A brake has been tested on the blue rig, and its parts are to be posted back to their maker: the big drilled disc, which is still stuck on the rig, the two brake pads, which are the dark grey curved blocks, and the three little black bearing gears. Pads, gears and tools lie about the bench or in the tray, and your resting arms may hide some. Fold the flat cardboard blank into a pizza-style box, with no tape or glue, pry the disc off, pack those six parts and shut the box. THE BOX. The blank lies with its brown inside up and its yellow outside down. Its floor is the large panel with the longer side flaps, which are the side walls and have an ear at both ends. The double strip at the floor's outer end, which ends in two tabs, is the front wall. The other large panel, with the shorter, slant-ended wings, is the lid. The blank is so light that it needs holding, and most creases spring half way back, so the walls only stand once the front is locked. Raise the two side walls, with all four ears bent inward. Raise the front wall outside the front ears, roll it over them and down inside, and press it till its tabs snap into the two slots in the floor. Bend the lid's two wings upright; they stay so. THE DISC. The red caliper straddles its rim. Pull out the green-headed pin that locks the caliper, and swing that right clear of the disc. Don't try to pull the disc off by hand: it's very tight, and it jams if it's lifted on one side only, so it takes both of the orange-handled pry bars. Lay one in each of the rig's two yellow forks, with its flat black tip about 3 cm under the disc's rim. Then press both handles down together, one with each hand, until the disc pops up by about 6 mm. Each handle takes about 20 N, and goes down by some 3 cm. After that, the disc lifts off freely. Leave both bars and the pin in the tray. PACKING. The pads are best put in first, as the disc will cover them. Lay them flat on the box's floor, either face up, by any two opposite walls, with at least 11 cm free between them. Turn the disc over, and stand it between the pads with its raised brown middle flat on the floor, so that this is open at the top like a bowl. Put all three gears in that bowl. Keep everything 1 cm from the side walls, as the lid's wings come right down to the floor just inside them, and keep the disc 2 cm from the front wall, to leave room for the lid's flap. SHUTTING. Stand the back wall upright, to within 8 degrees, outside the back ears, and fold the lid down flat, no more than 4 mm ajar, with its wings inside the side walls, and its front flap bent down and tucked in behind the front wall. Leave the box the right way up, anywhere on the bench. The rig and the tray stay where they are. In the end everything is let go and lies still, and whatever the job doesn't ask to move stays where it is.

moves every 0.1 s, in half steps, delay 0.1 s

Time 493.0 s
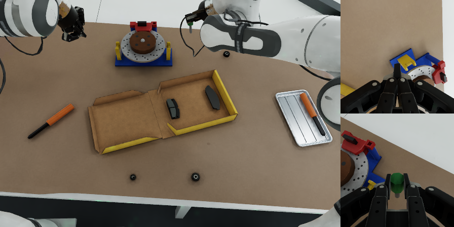C561 R524667445463576554587508549022e595594309 L425667422513593534534464587000e401573287

R579508420481502487490 L568506551
R580510418481502487490 L570506553
R588512414477502486490 L578504557
R575510425483500487490 L565502545
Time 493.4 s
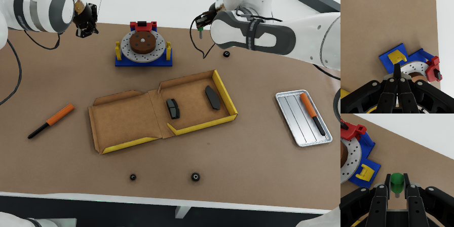C561 R534668439467582547589509545022e598589304 L435668429513593535534463586000e404577294

R579508422483500487490 L568504547
R581510420481502487490 L570506549
R590512413477502486490 L578506555
R577510424483502487490 L565504543
